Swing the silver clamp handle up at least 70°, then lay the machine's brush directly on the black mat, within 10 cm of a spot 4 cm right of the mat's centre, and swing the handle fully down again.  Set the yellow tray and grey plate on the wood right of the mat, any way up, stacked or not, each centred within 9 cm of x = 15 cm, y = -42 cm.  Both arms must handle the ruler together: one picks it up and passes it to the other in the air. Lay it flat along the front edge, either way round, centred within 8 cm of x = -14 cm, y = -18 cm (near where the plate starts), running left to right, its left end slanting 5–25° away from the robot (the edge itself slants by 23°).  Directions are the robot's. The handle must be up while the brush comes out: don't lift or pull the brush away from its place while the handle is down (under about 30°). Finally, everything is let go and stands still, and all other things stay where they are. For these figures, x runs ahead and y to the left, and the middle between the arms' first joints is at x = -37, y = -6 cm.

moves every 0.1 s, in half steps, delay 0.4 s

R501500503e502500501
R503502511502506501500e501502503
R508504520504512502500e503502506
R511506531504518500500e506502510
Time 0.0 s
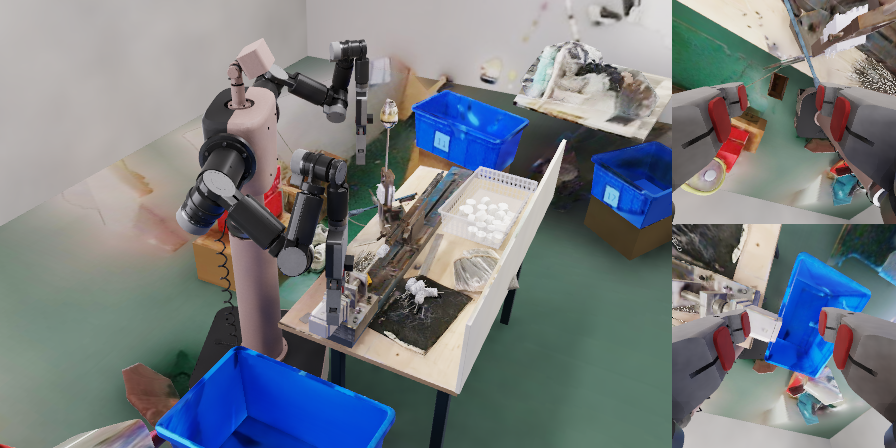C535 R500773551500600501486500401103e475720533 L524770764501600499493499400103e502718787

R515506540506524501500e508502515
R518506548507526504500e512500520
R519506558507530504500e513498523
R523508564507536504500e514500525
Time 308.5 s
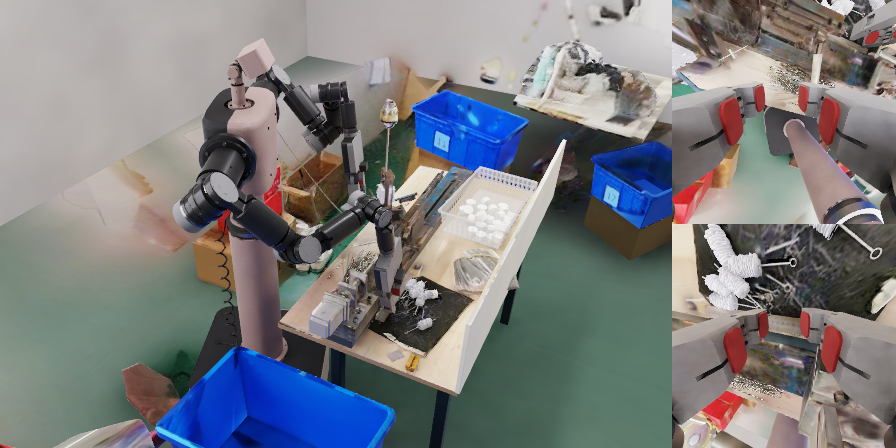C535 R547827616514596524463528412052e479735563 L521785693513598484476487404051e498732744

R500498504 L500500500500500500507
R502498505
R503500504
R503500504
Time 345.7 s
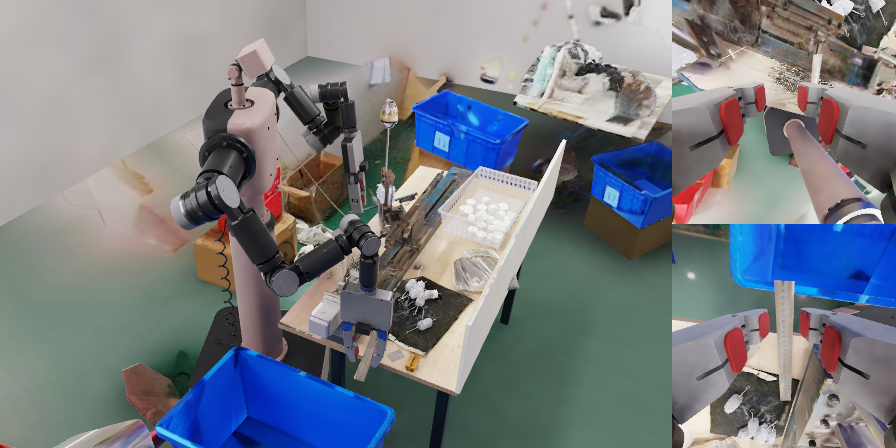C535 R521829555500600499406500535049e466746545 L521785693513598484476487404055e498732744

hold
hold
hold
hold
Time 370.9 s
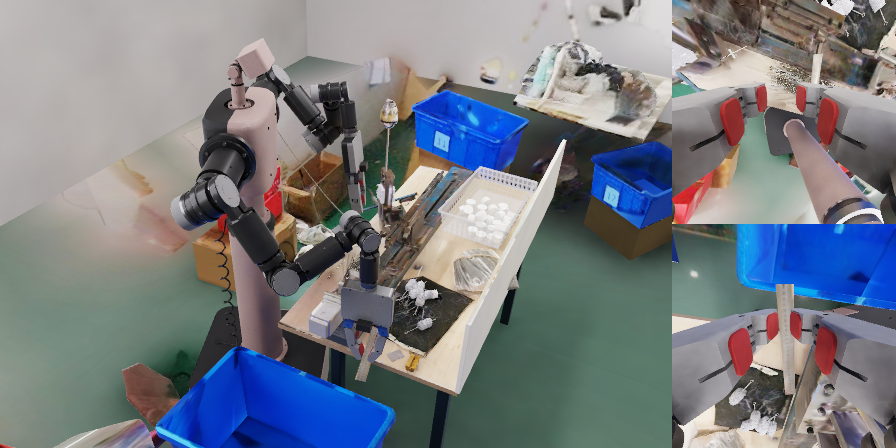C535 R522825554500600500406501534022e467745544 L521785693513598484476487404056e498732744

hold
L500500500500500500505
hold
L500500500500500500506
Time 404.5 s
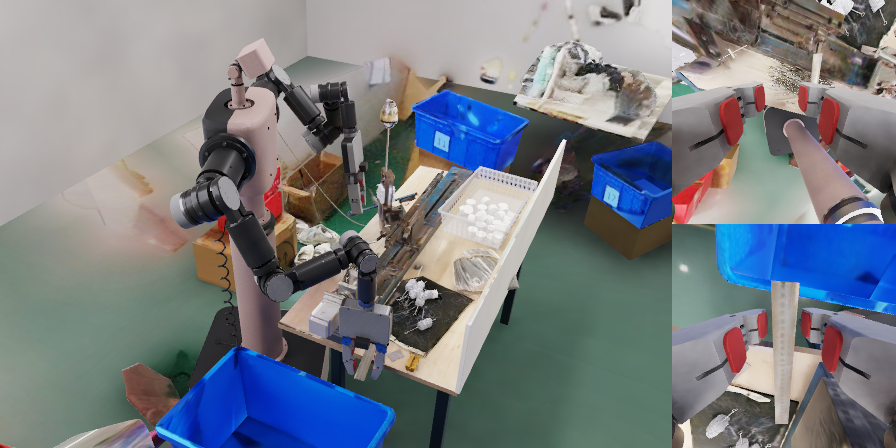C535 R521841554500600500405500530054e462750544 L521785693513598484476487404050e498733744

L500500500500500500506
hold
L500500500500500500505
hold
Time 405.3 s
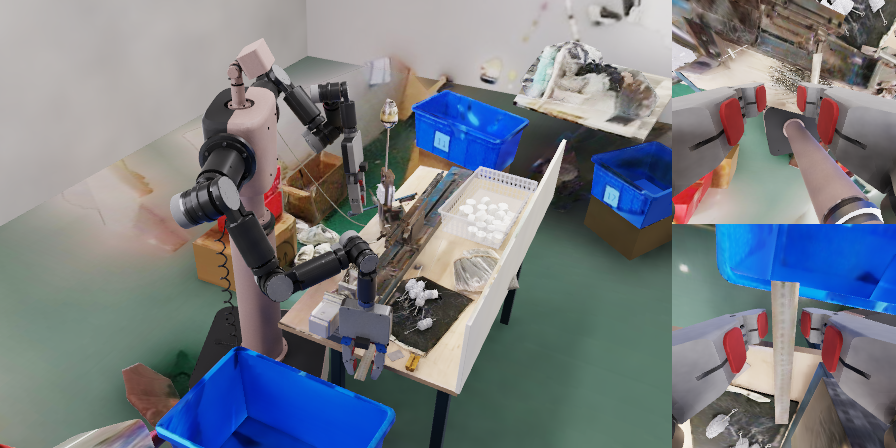C535 R521841554500600500405500530054e462750544 L521785693513598484476487404053e498733744

hold
hold
hold
hold
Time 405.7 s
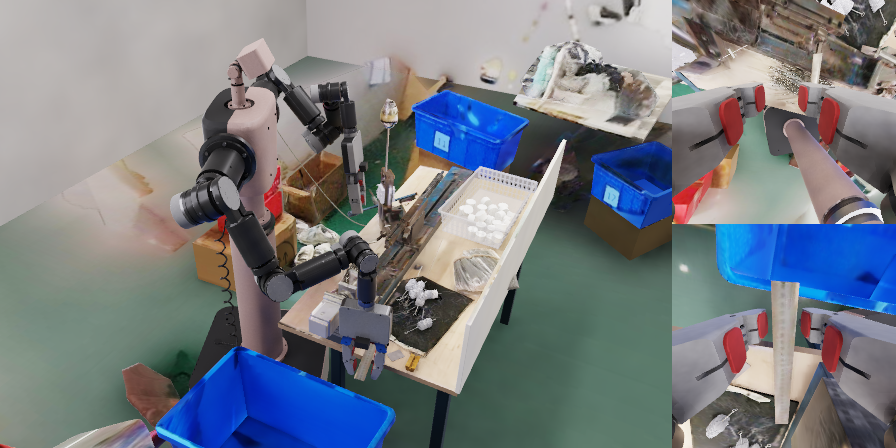C535 R521841554500600500405500530054e462750544 L521785693513598484476487404051e498733744

L500500500500500500507
hold
hold
hold
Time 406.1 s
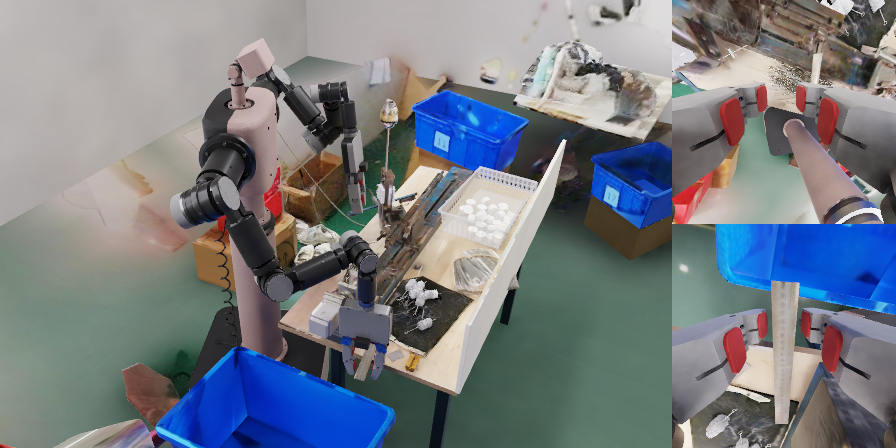C535 R521841554500600500405500530054e462750544 L521785693513598484476487404055e498733744

hold
L500500500500500500506
hold
L500500500500500500505
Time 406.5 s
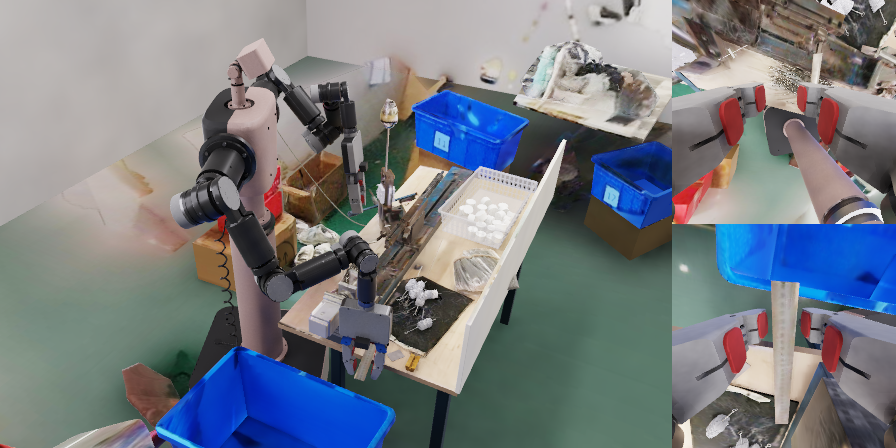C535 R521841554500600500405500530054e462750544 L521785693513598484476487404050e498733744

hold
hold
hold
R499498502499502502482
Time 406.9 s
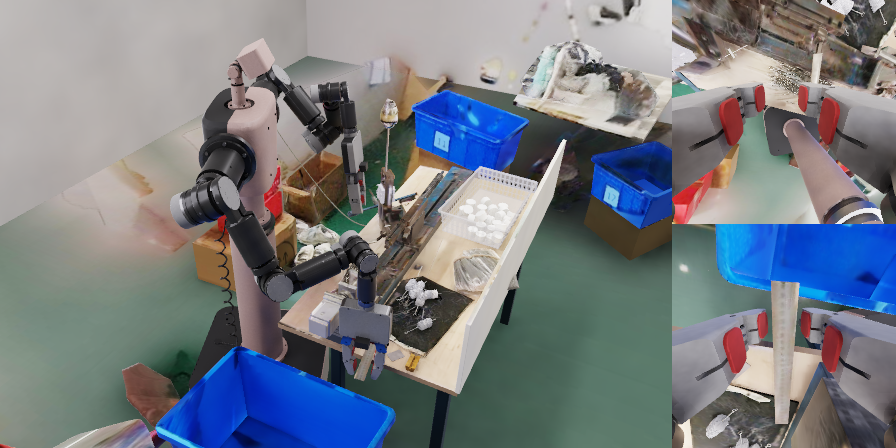C535 R521841554500600500405500530054e462750544 L521785693513598484476487404052e498733744

R499498502499502502482 L500500500500500500506
R502500501500500500493
R500500500500500500493
R500498500500500500493
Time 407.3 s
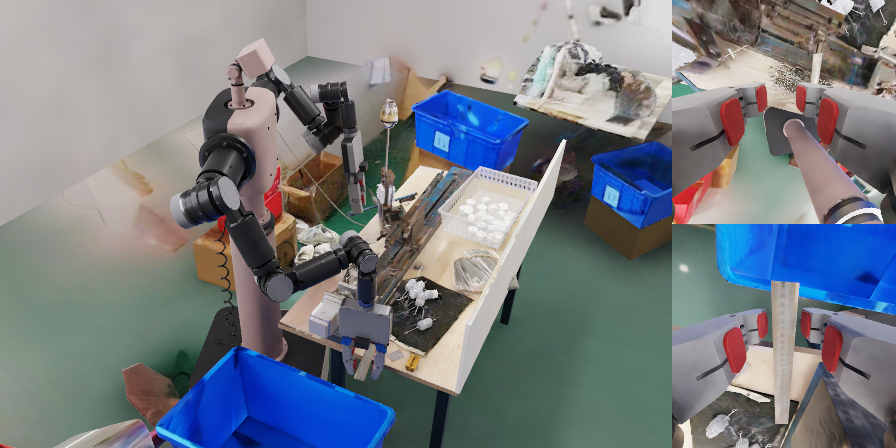C535 R520842554500600500405500531035e462750544 L521785693513598484476487404056e498733744

hold
L500500500500500500506
hold
L500500500500500500505
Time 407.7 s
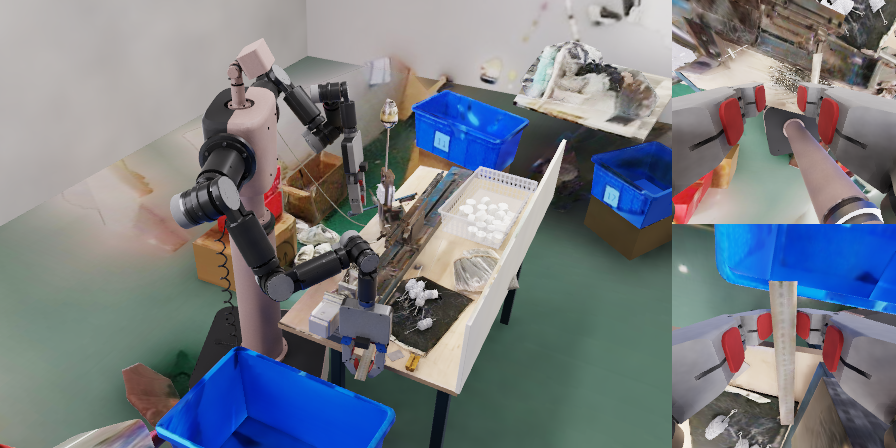C535 R521842554500600500405500531022e463749544 L521785693513598484476487404050e498733744

hold
hold
hold
hold
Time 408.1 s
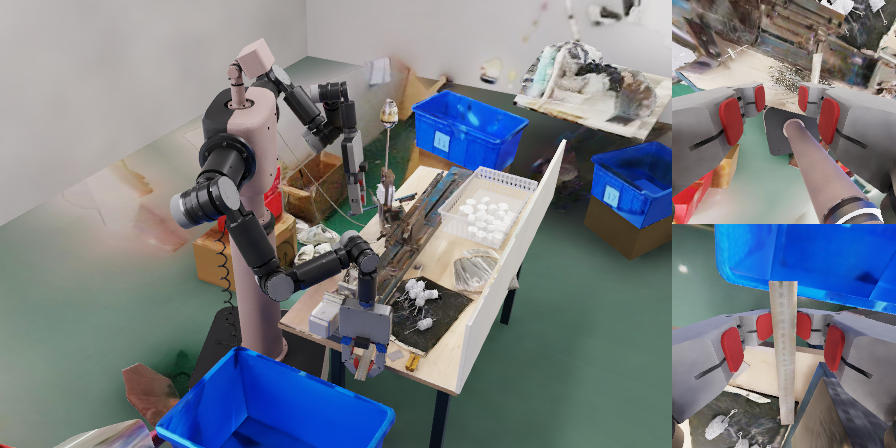C535 R521842554500600500405500531024e463749544 L521785693513598484476487404052e498733744

L500500500500500500505
hold
hold
hold
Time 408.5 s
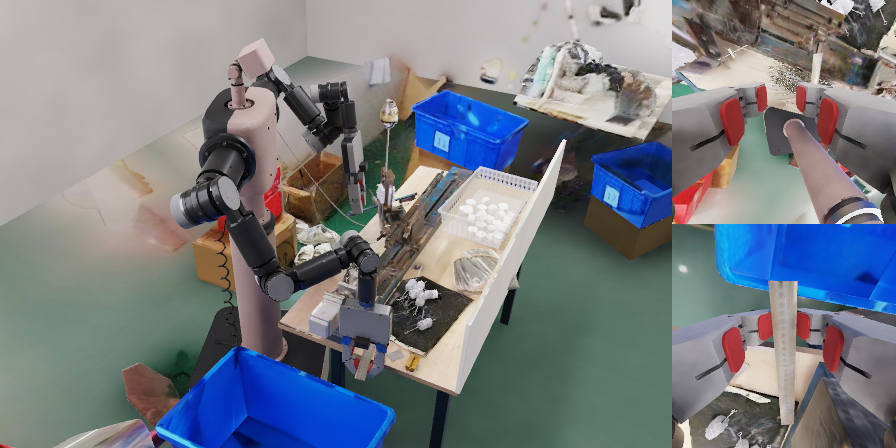C535 R521842554500600500405500531023e463749544 L521785693513598484476487404056e498733744

hold
L500500500500500500507
hold
hold
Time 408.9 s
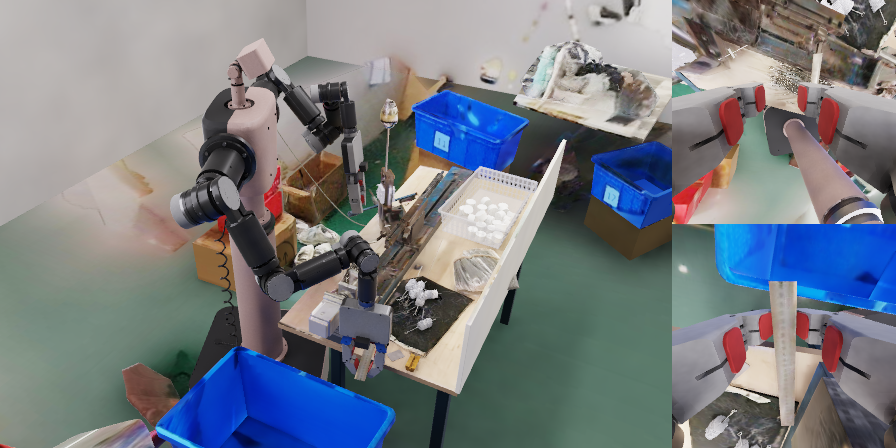C535 R521842554500600500405500531021e463749544 L521785693513598484476487404048e498733744

hold
hold
L500500500500500500505
hold
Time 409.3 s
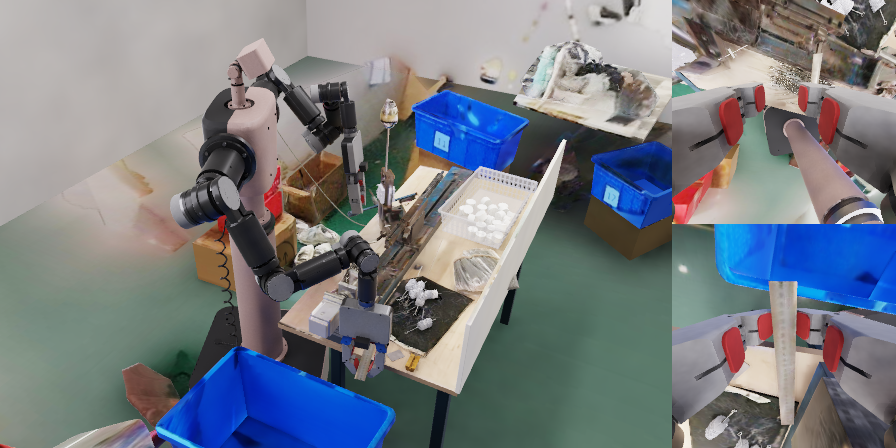C535 R521842554500600500405500531022e463749544 L521785693513598484476487404053e498733744

L500500500500500500505
hold
hold
hold
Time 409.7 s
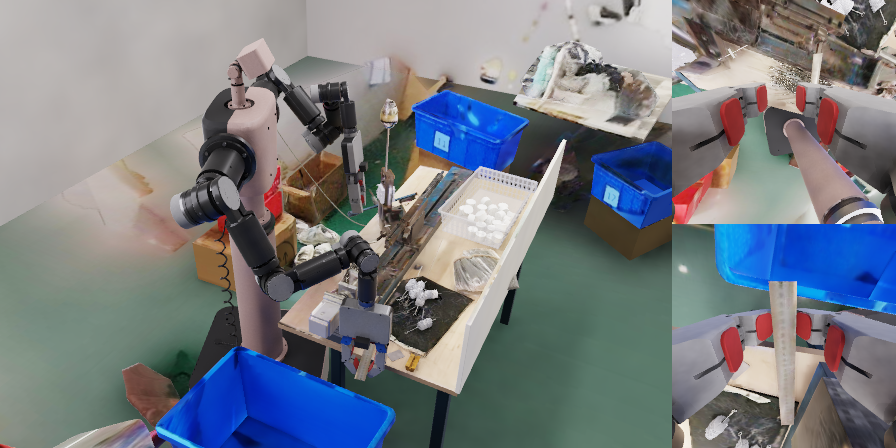C535 R521842554500600500405500531024e463749544 L521785693513598484476487404055e498733744

hold
L500500500500500500507
hold
hold
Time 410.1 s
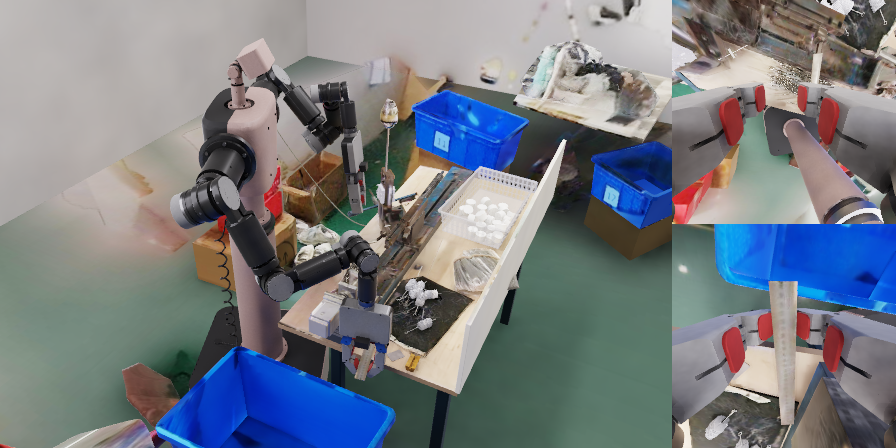C535 R521842554500600500405500531023e463749544 L521785693513598484476487404049e498733744

hold
hold
L500500500500500500506
hold
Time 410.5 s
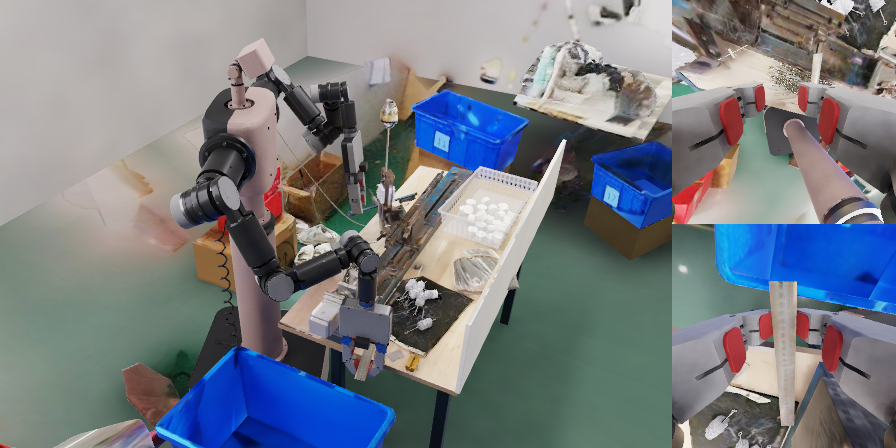C535 R521842554500600500405500531021e463749544 L521785693513598484476487404053e498733744

L500500500500500500505
hold
hold
hold
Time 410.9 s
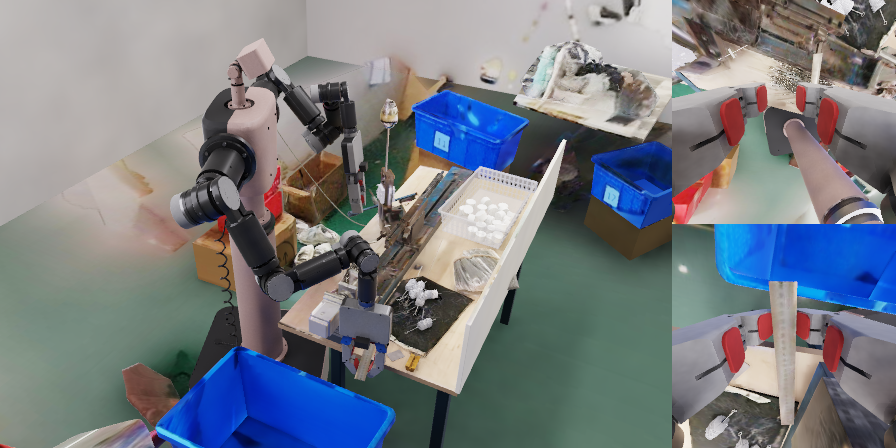C535 R521842554500600500405500531022e463749544 L521785693513598484476487404055e498733744

hold
L500500500500500500506
hold
hold
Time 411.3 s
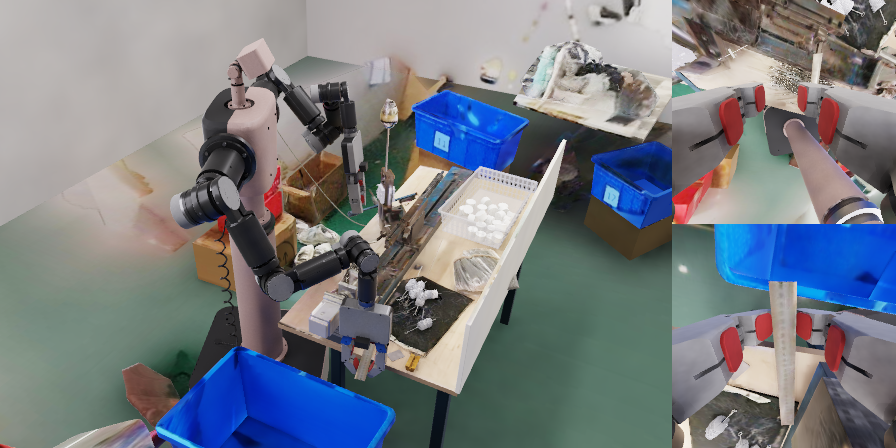C535 R521842554500600500405500531024e463749544 L521785693513598484476487404050e498733744

hold
hold
hold
hold
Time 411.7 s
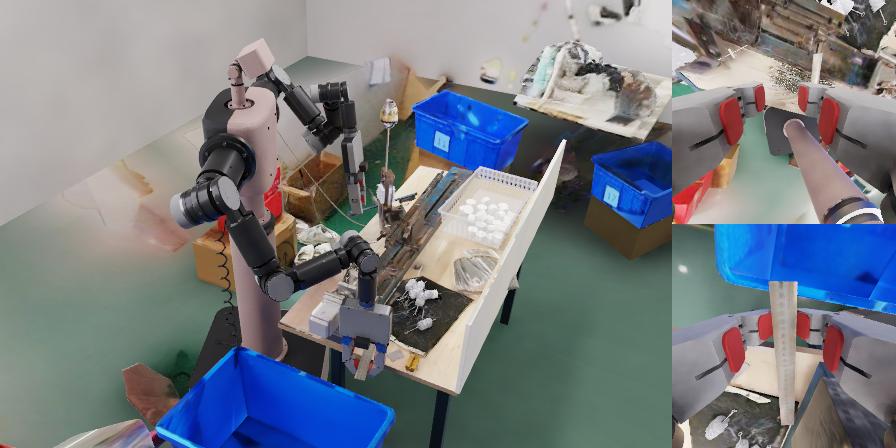C535 R521842554500600500405500531023e463749544 L521785693513598484476487404052e498733744

L500500500500500500506
hold
hold
hold
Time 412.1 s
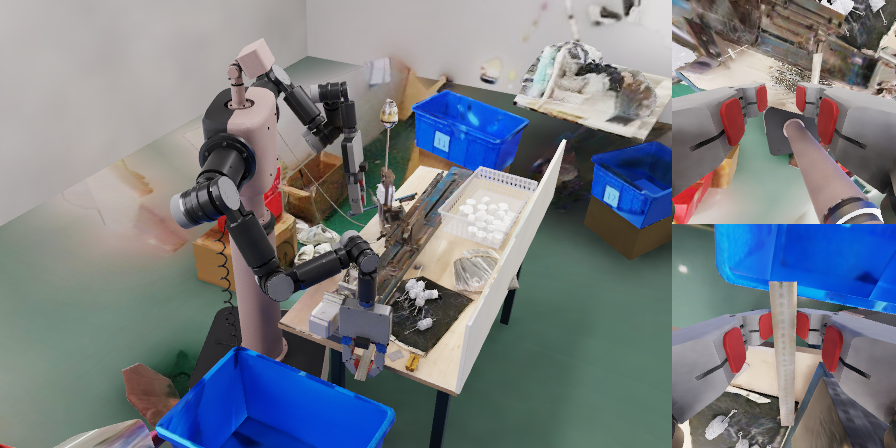C535 R521842554500600500405500531020e463749544 L521785693513598484476487404055e498733744

hold
L500500500500500500506
hold
L500500500500500500505
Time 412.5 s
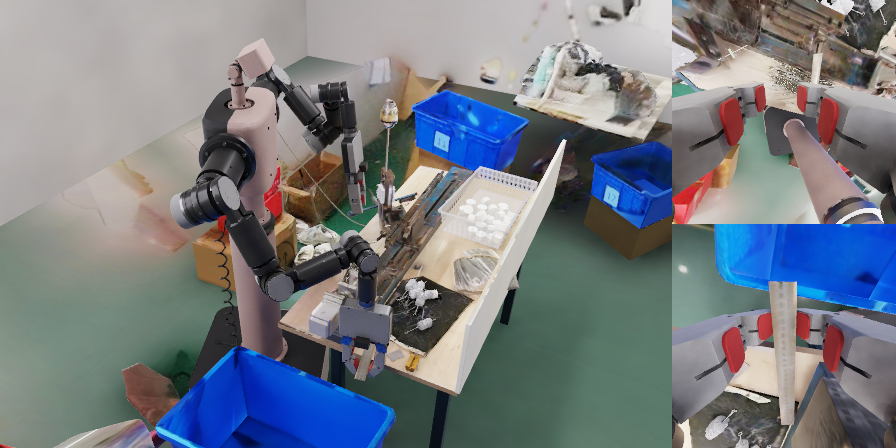C535 R521842554500600500405500531023e463749544 L521785693513598484476487404051e498733744

hold
hold
hold
hold
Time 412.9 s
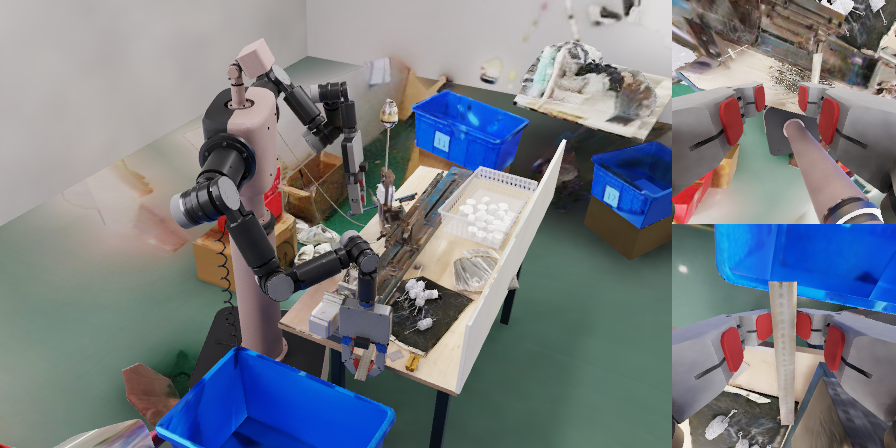C535 R521842554500600500405500531024e463749544 L521785693513598484476487404052e498733744

L500500500500500500505
hold
hold
hold
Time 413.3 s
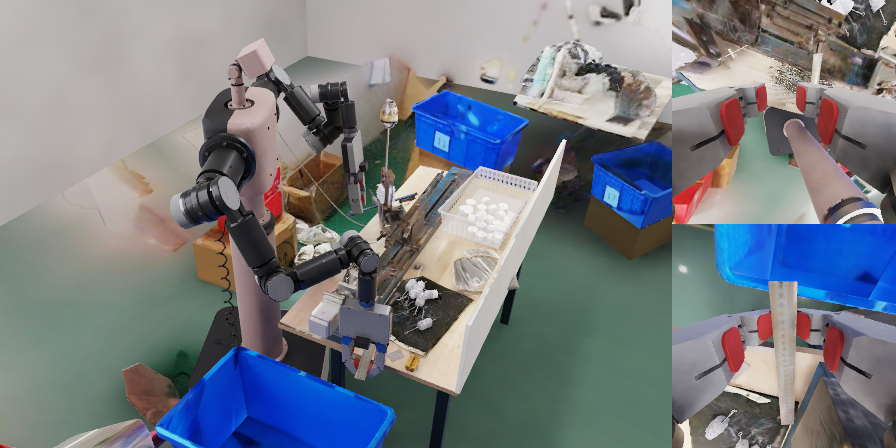C535 R521842554500600500405500531023e463749544 L521785693513598484476487404056e498733744

hold
L500500500500500500506
hold
hold
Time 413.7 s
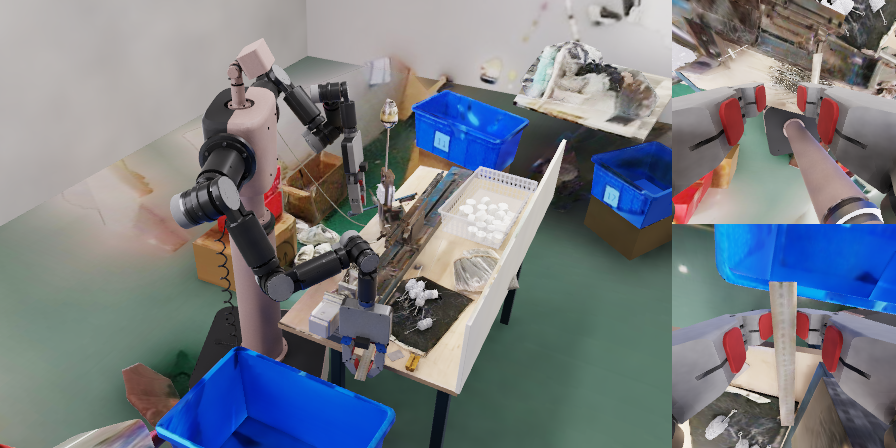C535 R521842554500600500405500531021e463749544 L521785693513598484476487404051e498733744

hold
hold
hold
hold
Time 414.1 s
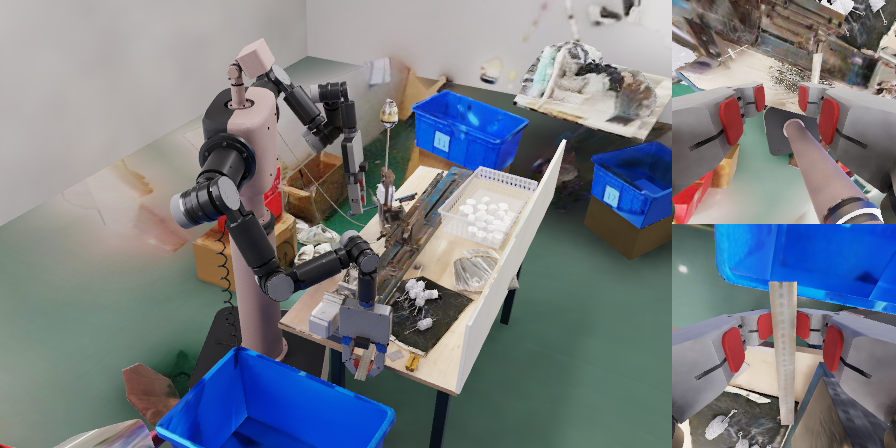C535 R521842554500600500405500531022e463749544 L521785693513598484476487404052e498733744

L500500500500500500506
hold
hold
hold
